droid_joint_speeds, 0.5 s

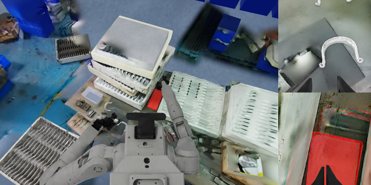R joints -31 -17 23 72 -87 -53 -59, 743 -186 97, 40 7 -91, -26 -95 -19, 3. L joints -26 51 -6 -126 18 44 29, 371 224 114, 38 -47 -80, -78 -63 0, 31. Camera -155 47 1479, 52 -2 -85, 0 -100 3

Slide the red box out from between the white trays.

[-0.17, -0.05, 0.20, -0.25, -0.19, 0.06, 0.03, 0.96, 0.00, 0.04, -0.05, -0.01, 0.06, 0.00, -0.09, 0.64]
